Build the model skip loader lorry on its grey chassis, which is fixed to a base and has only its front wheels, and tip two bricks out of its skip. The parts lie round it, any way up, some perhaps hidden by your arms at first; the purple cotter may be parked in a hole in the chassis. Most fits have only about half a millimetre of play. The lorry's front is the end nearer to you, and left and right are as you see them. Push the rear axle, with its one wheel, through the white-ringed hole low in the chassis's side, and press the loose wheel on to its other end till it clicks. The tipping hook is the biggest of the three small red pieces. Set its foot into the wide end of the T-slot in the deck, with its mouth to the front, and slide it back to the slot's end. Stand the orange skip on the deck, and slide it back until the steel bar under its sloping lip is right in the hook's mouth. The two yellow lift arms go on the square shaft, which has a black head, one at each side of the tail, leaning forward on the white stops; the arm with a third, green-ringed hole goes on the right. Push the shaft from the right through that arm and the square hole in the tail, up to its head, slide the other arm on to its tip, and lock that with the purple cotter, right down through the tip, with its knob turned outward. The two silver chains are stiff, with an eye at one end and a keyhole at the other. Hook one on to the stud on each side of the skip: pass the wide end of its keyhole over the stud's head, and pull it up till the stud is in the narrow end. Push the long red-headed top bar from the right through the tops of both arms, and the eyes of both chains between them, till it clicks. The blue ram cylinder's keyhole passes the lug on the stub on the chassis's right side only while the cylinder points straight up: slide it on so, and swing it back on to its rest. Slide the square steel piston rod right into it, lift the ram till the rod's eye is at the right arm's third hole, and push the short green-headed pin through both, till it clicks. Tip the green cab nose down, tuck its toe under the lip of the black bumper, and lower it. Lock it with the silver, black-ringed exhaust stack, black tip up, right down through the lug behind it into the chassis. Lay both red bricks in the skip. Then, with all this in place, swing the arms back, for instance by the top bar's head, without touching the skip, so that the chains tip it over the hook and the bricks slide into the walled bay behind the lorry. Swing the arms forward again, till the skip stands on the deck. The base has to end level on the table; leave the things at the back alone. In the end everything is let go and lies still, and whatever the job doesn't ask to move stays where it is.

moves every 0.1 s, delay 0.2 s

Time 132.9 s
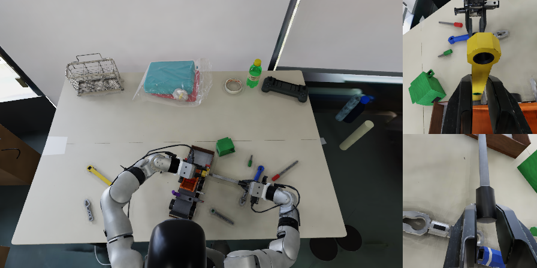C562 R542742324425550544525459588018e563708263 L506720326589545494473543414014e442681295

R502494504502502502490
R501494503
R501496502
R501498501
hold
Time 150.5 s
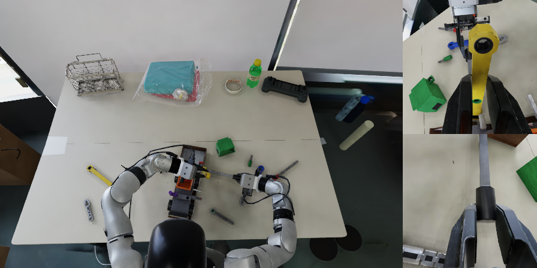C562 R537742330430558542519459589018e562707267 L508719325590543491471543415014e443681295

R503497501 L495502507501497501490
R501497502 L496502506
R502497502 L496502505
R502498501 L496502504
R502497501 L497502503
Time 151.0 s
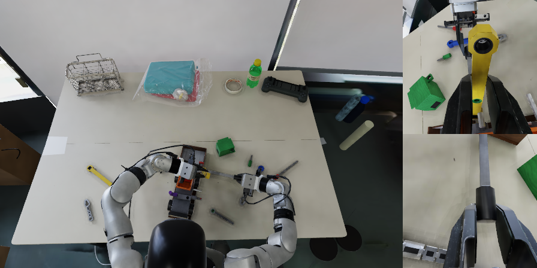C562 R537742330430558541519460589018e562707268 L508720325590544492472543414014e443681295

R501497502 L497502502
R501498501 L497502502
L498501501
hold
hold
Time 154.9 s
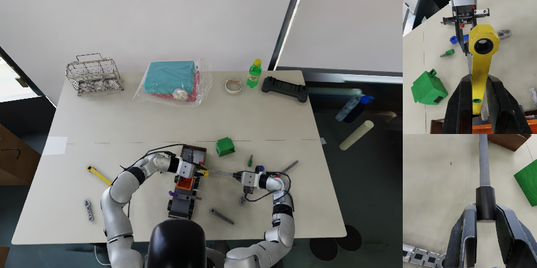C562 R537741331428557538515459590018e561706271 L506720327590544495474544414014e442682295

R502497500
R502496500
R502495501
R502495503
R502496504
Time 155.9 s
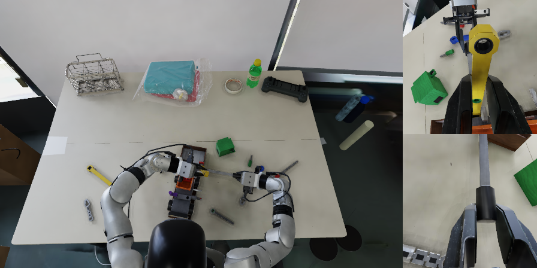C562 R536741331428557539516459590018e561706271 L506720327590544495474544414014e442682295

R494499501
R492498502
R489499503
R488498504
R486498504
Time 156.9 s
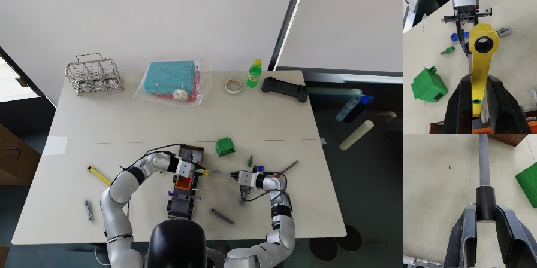C562 R534741332430559540517460590018e562706270 L506721328589545496474543413014e442682295

R492497502502499503490 L501498499
R492496502502499502490 L501498499
R492496502502499502490 L501499499
R492497502502499502490
R493497502503499503490
R493497502503499503490
R493497501503499502490
R493497501502499502490
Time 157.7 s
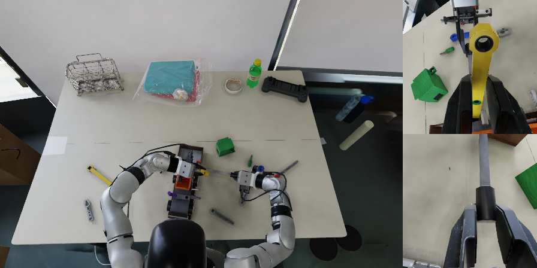C562 R534741332430559540517460590018e562706269 L506721328589545496474543414014e442682295

R493496502502499502490
R493496502502498502490
R493496502502498502490
R494496502502499502490
R493497501502499502490
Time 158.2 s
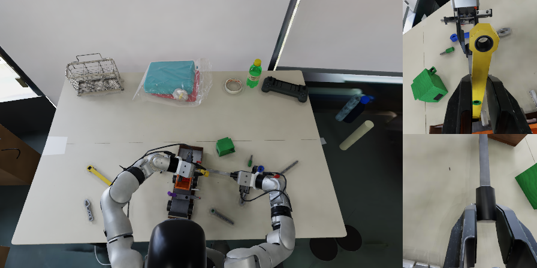C562 R534741332430559540517459590018e562707269 L506721328589545496474543414014e442682295

R493497501502499502490
R496497501
R500499500501499501490
R501499500
R503500499499500500490
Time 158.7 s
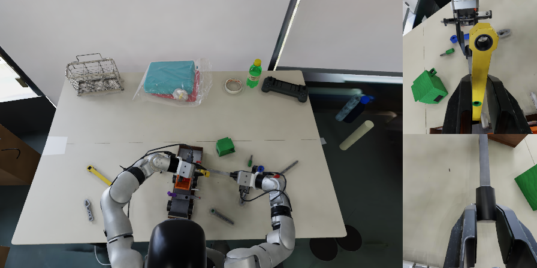C562 R534741332430558540517459589018e562707269 L506720327590544495474544414014e442682295

R506501499 L499501502
R506502499 L498501502
R506501500 L498502502
R504500500 L497503503
R503499500 L497503503
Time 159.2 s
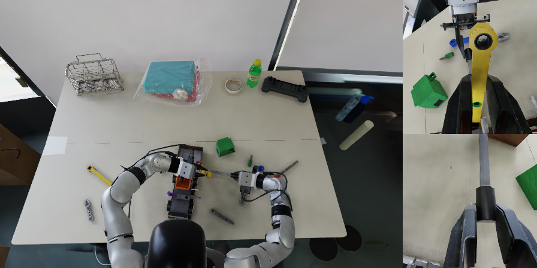C562 R534741332429559539515459590018e562706270 L507720326590543494473544414014e443682295

R503499500 L497503503
R503499500 L497503503
R503499500 L497502503
R503499500 L498502502
R503500500 L498502501
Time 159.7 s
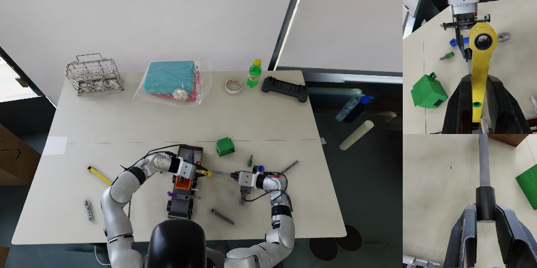C562 R534741332429558539516459590018e561707270 L507720326590543494473544414014e443682295

R502500500 L498501501
R502501500
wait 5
R501499503500499500490
R501498505501497500490
R500498507501495501490
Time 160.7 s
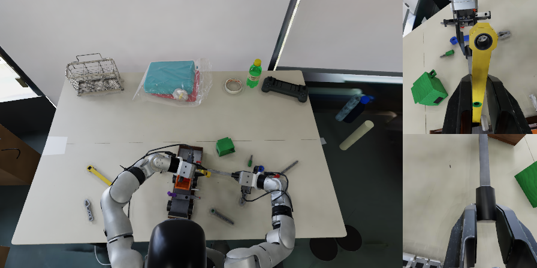C562 R535741332429558540517459590018e561706271 L507720327590544495474544414014e442681295

R499500506500493501490
R498503502499495500490
R497505499
R496505497
R496503498
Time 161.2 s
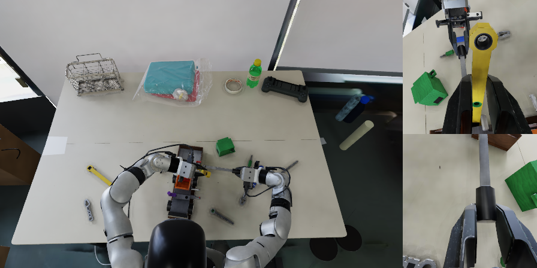C562 R536739335426556537513457590018e558705277 L507720327590544495474544414014e442681295

R497502499
R497502499
R497502499
R498501500
hold
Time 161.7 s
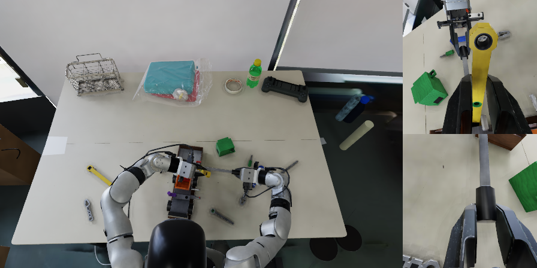C562 R535740335426557536512458590018e558705276 L506720327590544495474544414014e442681295

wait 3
R499500500
R498500500500501499490
R498500499
R499500499
hold
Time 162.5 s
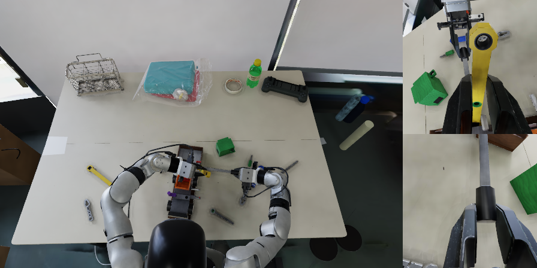C562 R534740335426558536511458590018e558706276 L506720327590544495474544414014e442681295

R500499501
R500500502
R500501503
R499502501
R498502499
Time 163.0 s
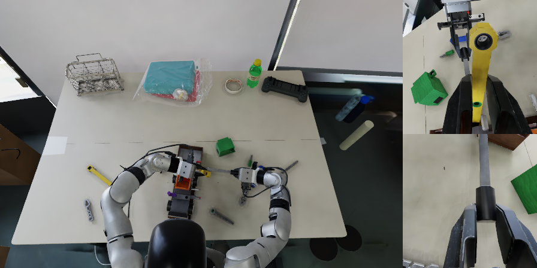C562 R534740335427558536511459590018e559706276 L506720327590544495474544414014e442681295

R498500497
R498499496
R498496498
R499494501
R496495502
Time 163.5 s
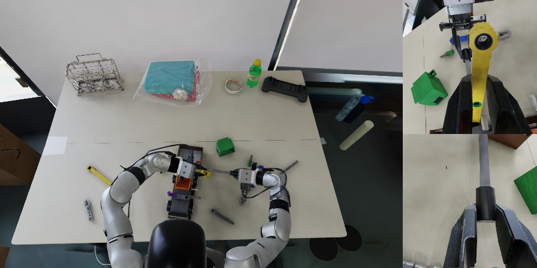C562 R534741334427559536511459591018e559706275 L506720327590544495474544414014e442681295

R493496503
R491496504
R488497504502500502490
R489496504503499502490
R490496503503499502490
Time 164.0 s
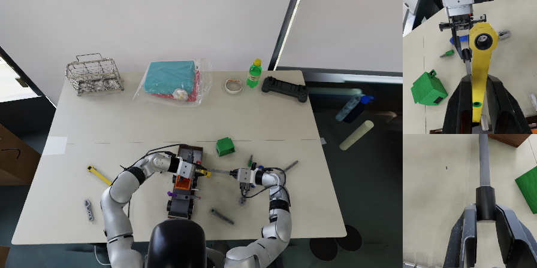C562 R533741334429560536512460591018e559706274 L506720327590544495474544414014e442681295

R491497502
R493497502
R494497501
R494497501
R494497501
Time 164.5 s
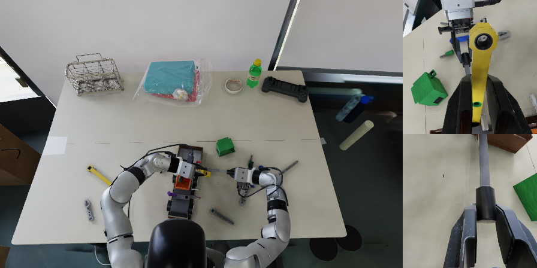C562 R531741335428559537512459590018e559706274 L506720327590544495473544414014e442681295

R494497501
R494498501
R494498501
R494498501
R494498501
R494498501
R494498501
R494498501
R494498501
R494498501
R498498500
R502498500501499501490
R505499499
R508498499
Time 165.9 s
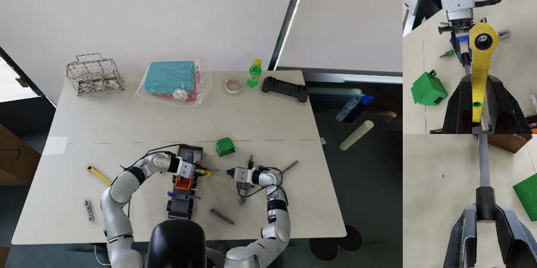C562 R531741335428559537512459590018e559706274 L506720327590544495473544414014e442681295

R509498499500500500490
R509498499
R510499499499502500490
R511498500
R509498500
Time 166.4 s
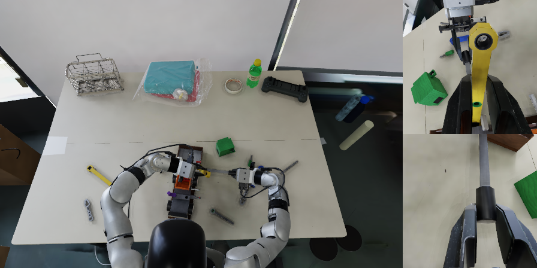C562 R533741334427559536511459590018e558706275 L506720327590544495473544414014e442681295

R507497501
R505497501
R505498500
R504498500
R504498500
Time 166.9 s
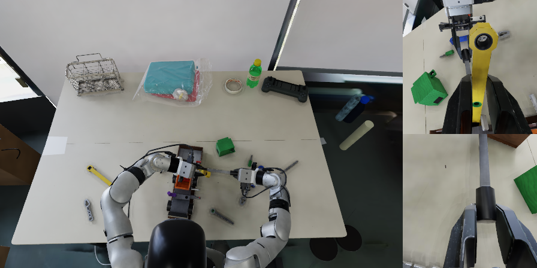C562 R534741334428559536511459591018e559706275 L506720327590544495473544414014e442681295

R503499500
R502500500
hold
hold
hold
